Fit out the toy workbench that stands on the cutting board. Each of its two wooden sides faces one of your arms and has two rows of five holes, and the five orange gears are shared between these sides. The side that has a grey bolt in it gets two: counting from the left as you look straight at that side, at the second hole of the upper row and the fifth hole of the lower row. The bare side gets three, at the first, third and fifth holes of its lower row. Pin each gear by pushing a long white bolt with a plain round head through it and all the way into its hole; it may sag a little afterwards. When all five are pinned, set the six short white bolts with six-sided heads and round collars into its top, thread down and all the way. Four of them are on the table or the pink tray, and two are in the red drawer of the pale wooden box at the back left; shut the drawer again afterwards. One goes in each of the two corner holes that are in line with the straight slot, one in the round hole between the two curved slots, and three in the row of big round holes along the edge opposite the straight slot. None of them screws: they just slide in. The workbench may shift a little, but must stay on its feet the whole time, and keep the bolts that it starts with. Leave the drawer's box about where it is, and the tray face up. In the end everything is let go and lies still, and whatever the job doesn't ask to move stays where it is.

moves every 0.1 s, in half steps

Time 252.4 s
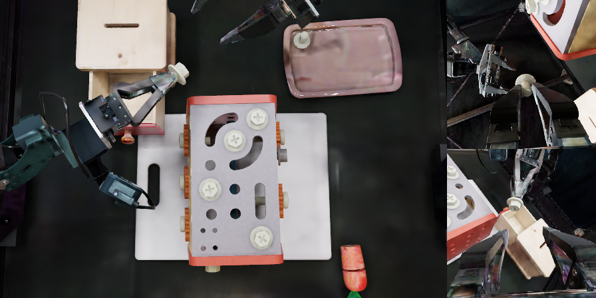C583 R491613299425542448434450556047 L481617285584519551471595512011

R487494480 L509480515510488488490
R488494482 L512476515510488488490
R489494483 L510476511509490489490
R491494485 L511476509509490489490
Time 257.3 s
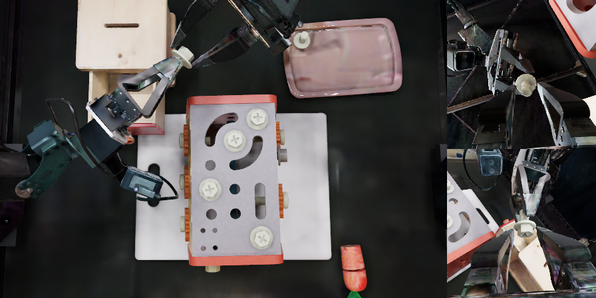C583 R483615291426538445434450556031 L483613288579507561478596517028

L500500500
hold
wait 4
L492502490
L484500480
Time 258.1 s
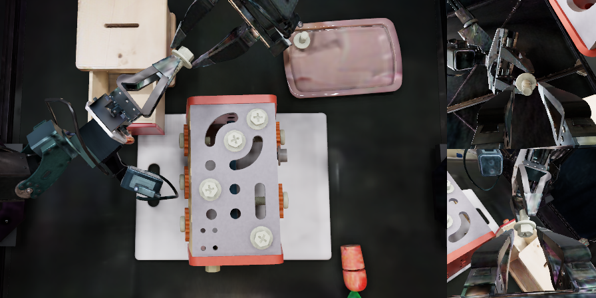C583 R483615291426538445434450556031 L483613288579507561478596518029

R503502502 L472502470495498497500
R507502504503498499490 L462500466490498493500
R510502488508490495490 L469506475480494490500
R512504477511484490490 L475512486472490484500
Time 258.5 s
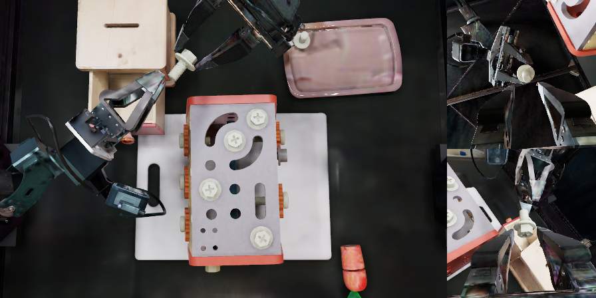C583 R485616290428541444431450552031 L478613283578508563482598510029

R508500451518476488490 L483518496466486483511
R501496429523472486490 L487520501464484482511
R500492419526468486490 L492520502464484479506
R502486423528468487490 L496518499465484477500
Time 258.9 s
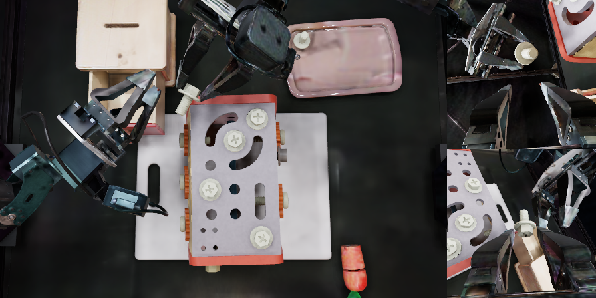C583 R486619278443555439418453533031 L475617284573513568494599487039

R509482432530470486490 L498516499465484477500
R510480440530472486490 L497518498465484477500
R513478444532472487490 L496518495465482477500
R515476448532474487490 L497520493465482477500
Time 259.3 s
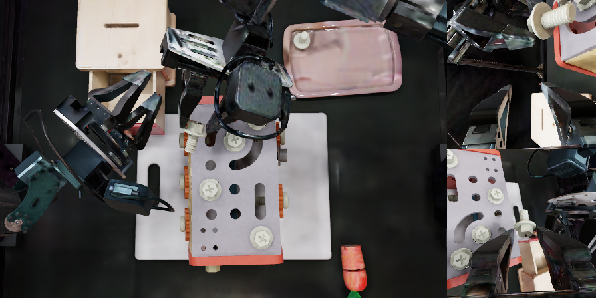C583 R488619266461570440410458510031 L474620283567519572510593466039

R514474452535476487490 L497520493466482478500
R517474456535476487490 L494520494466482478500
R516474460538478486490 L494522491466480478500
R516476465538482486490 L493522488466480478500
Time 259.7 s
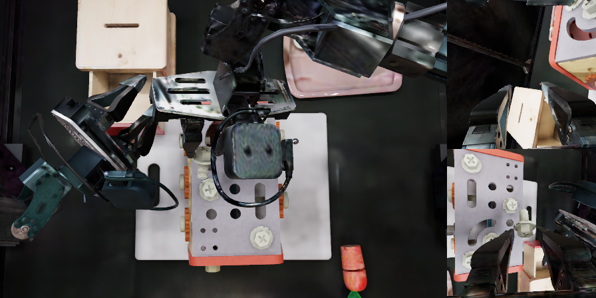C583 R491618258477584452406468488031 L473625282561526575527582450039

R514478471539484487490 L493524488469480478500
R512478474539486487490 L493524488468478477500
R510480478541490488490 L492524487469478478500
R508486481544494488490 L492522483469478478500
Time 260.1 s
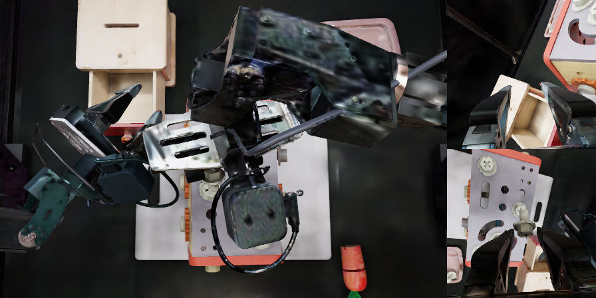C583 R494615253489595471405481474031 L471629281555533577545566440039

R505488482544496491490 L492524483471476479500
R502488482545498493490 L490524482471476479500
R498490484544500498490 L489526481471476479500
R495492485545500501490 L487526480473476480500
